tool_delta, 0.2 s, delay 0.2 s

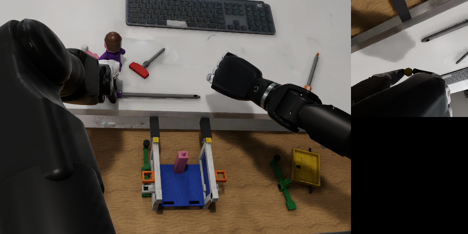R 200 645 563, 1 84 55, -94 -17 29, 12, tips -22 95 165, -22 132 173, -27 102 120, -46 104 116, -64 103 111. L -37 703 552, 24 97 3, -11 0 99, 16, tips -5 94 163, -4 134 173, 7 99 121, 26 105 118, 44 109 116. Camera 713, 12 81 58, 99 -14 0

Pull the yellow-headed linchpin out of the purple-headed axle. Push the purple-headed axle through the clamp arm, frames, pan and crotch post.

R510483516494474479488t500500500i500500500 L500500500500500500484t500500500m500500500l500500500
